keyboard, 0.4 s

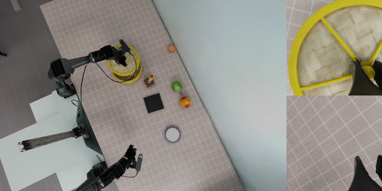R -55 1072 -223, 35 91 22, -19 30 -93, 24. L -131 1060 379, 24 95 20, 59 2 -80, 20. Camera 1199, 0 99 12, 100 0 0

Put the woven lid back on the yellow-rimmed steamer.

L> d6 s19 e4 x20
